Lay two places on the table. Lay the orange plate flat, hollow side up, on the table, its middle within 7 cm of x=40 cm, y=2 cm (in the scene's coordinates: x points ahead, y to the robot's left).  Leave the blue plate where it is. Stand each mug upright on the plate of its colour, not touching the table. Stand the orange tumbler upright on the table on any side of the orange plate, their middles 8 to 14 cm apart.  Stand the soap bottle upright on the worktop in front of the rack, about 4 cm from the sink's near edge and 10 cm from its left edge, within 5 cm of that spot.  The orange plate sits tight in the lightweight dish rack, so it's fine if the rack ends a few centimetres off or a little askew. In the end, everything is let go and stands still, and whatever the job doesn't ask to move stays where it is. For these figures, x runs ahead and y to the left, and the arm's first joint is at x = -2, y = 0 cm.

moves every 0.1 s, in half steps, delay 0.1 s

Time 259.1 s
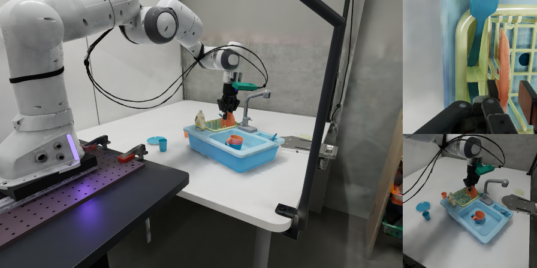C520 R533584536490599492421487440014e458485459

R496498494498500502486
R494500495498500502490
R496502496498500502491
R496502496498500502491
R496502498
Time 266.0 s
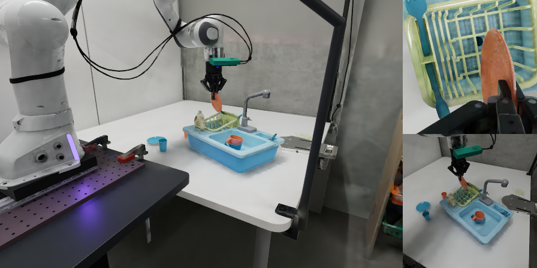C520 R513556527505600495409502458005e441438450

R416452427500518480495
R418454430501518482495
R420452432502520480495
R416448431502522476495
R404454429504524474495
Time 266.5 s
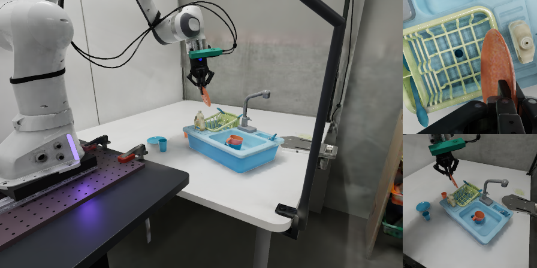C520 R501549518516598493405514472005e428424441

R396460426504526472495
R402470430506522473495
R404490431506522475495
R406506431506522475495
R412516435506522475495
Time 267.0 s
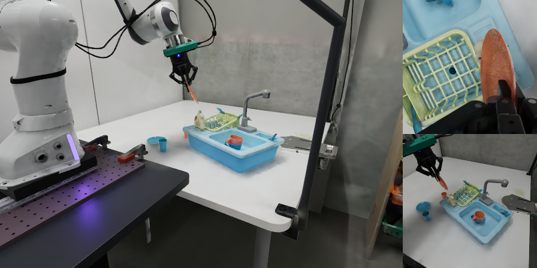C520 R486546509531595490405530488005e418417433

R415530441506522477495
R419536444508522477495
R421542446508520477495
R440530457507514483495
R440532457507514483495
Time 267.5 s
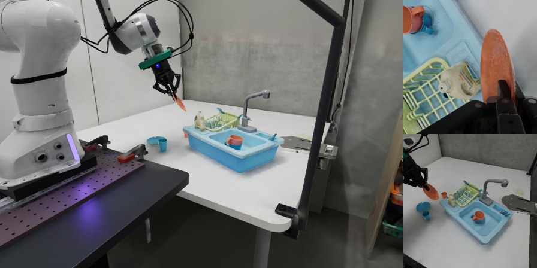C520 R472555501542590486410543502005e414415432

R440534459507516481495
R436542455506518477495
R447534462503514482495
R447538460501514482495
R446540458500516480495
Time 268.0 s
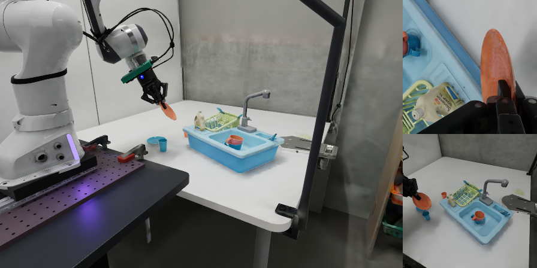C520 R461563495548586484415550514005e411416435

R442546455500518476495
R453536462500514480495
R457544465500512480495
R461550469500512480495
R465554469499512482495
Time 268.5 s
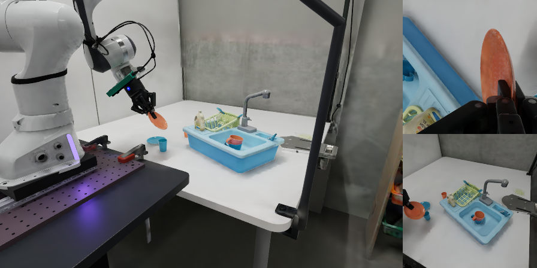C520 R452572490554581479422558525005e408419442

R470568472499508484495
R478578482499504486495
R489574491499502488495
R496582498499500490495
R500582504500498494495
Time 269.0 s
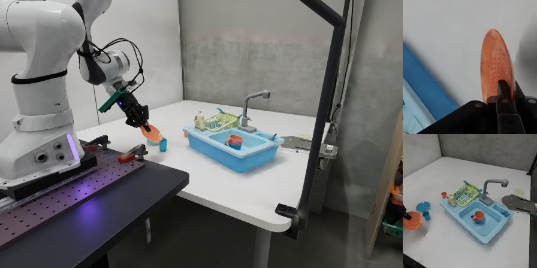C520 R447585485558577475428564529005e406427453

R501576508
R499570508
R499560508
R499550508
R499536508502494500495
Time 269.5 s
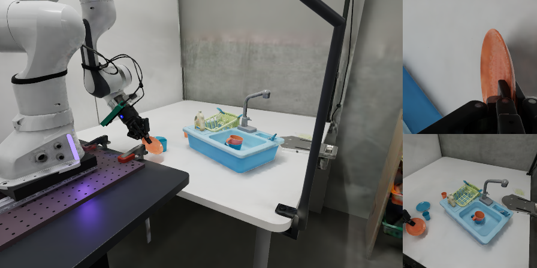C520 R447597485559576474430565529005e405436463

R499528508502494500495
R496522506502494500495
R496520504502494500495
R496516504
R496516502
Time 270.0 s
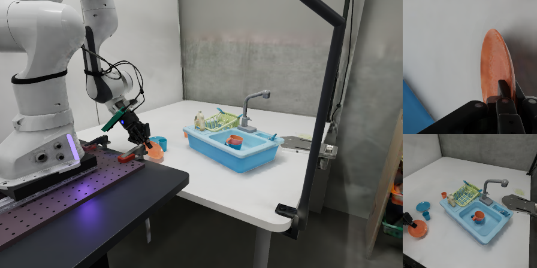C520 R447602485560576474430565529005e405441467

R496518502
R498516502
R498514502
R498508502
R498504504
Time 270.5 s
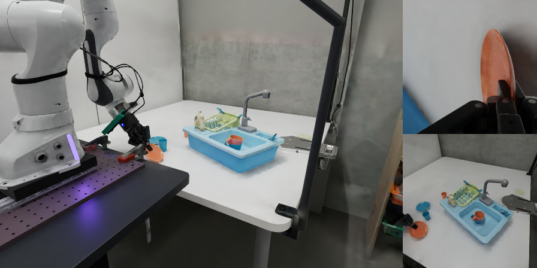C520 R447604485560576474430565529005e405443468

R496500504
R496500502
hold
hold
R498498496
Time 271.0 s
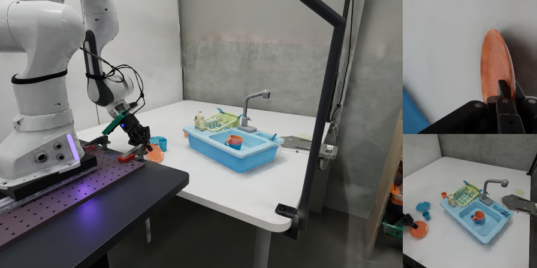C520 R447605486560576476429565528005e405443468

R498498494
R498498494
R498496496
R500496498
R500496500
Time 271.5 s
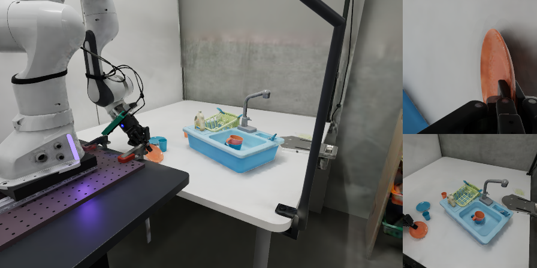C520 R447605485560576476429565528005e405443468

R500496500
R500496500
R500496500
R500496500
R500496500
R500496500
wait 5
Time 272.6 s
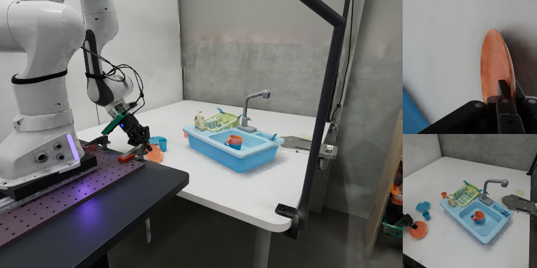C520 R447604485560576476429565528005e405443468

hold
R500498500500500500519
R500496500500500500519
R496498502500500500517
R492500505500500500507
R481506508
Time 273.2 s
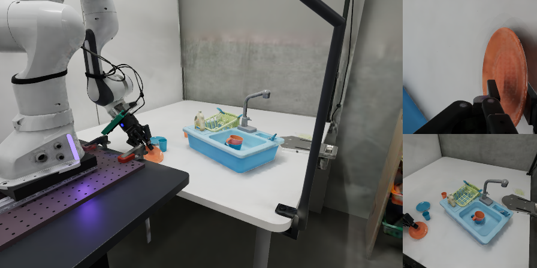C520 R447604486560576476429565528024e405442468

R469512511
R459518515
R453524518
R453524518
R455526520
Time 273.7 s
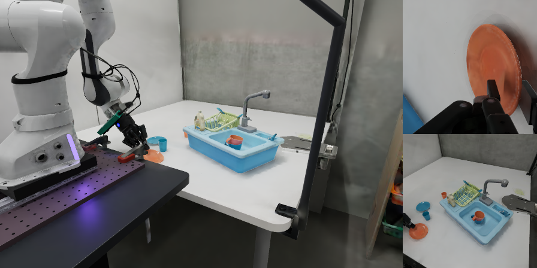C520 R440605488559578478427563527024e403443468

R471524512496504496500
R473508512496506496500
R473494512496506496500
R477484510496504496500
R479474510496504496500
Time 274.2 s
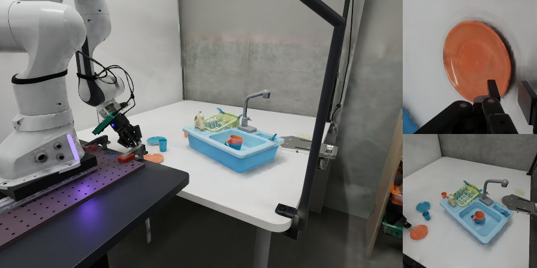C520 R435605490559578478427563529024e401443468

R486478505496502496500
R492482501494502496500
R496488494492502497500
R497494490492502499500
R497496490492502499500
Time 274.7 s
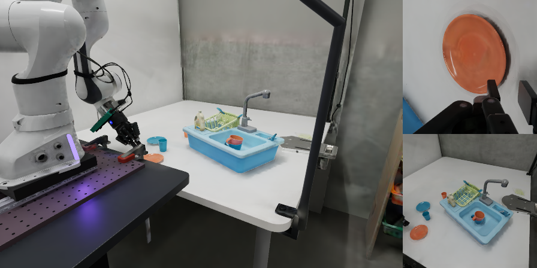C520 R433603492560578479428563530024e400442467

R497496490492502499500
R498496494494500498500
hold
hold
hold
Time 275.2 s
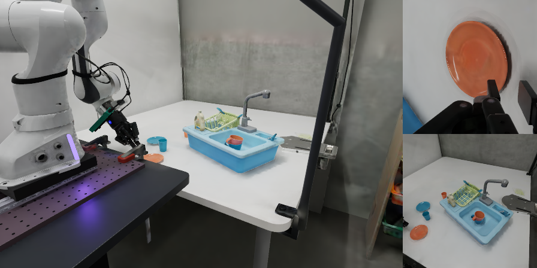C520 R433602491560576476429565528024e400442467

hold
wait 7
R502494500
R502486502
R513470513502502502500
R524454524504504504500
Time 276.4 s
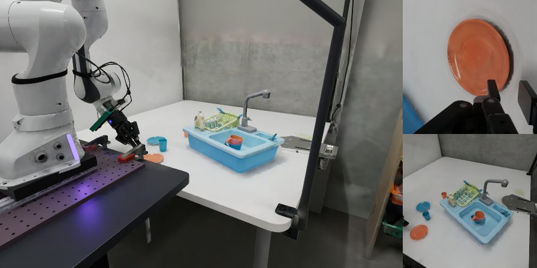C520 R434602492560576476429565528024e401440466

R546438542511508507508
R565426557515510511508
R573430562517512513508
R571442564517512513500
R563454563517510515500
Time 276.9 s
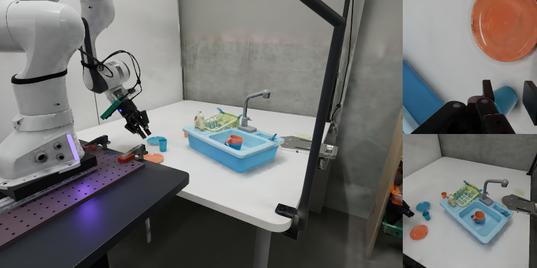C520 R445590501556580478429560537034e407434461

R538476545513506511500
R536480545515506511500
R538480551515506513500
R547474560517508513500
R538478549515504511500
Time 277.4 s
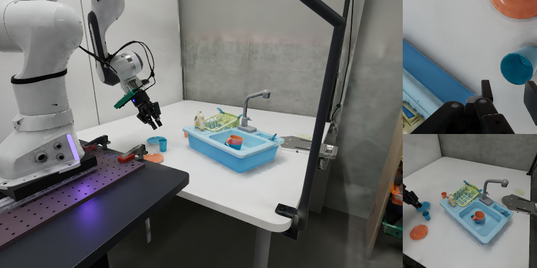C520 R455584510550584481428553545034e413432458

R544476551515506511505
R544476553515506511505
R551472562517508513500
R538480551515504509500
R544480551515504511500
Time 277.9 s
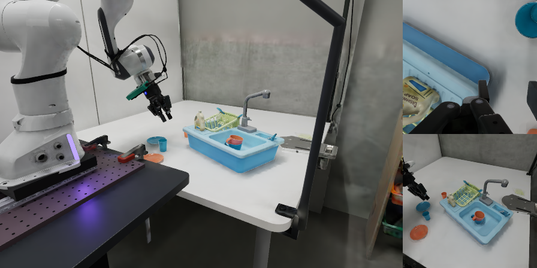C520 R465578519545588485429545553040e418431456

R548482548517506511500
R555478554517508513500
R568480553519508513500
R576482548519508513500
R578488544521508512500
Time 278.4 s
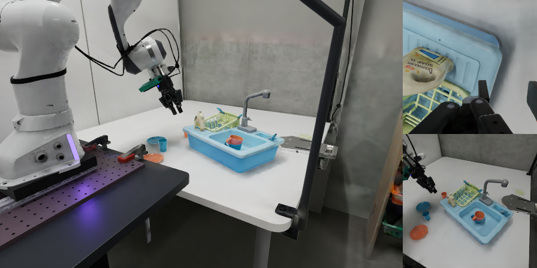C520 R478572526539592490430536561040e423431454

R581496538521508512500
R583502533521508512500
R585506531519508513500
R558512527515504509500
R561512529515504509500
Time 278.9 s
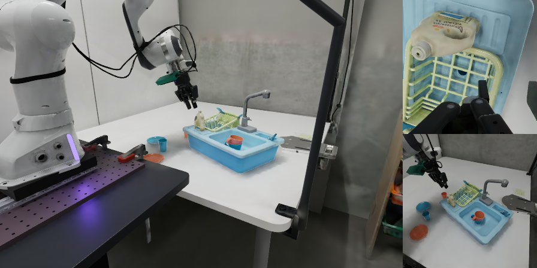C520 R495568529533594497432525569040e431432451

R565512531517506511500
R577510532519508511500
R562512527515504509500
R568512527517504509500
R571512530517506509500
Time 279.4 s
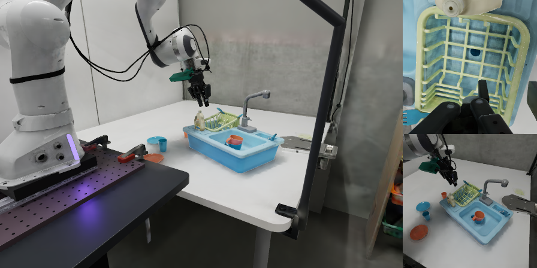C520 R507566530527596503435516574040e439435449

R581510534519508511500
R563514529515506507500
R560520527515506507500
R554528528513504507500
R550530528513504507500
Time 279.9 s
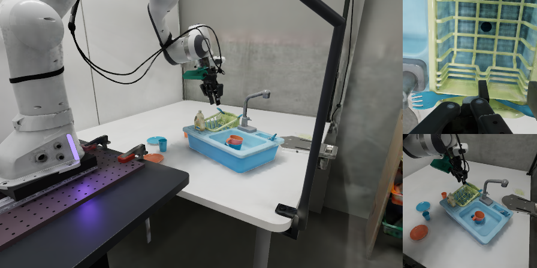C520 R520565532523597510438507578040e446439447

R544528525510504505500
R536534523508504503500
R528536522508502503500
R520536520506502504500
R518536519506502504500
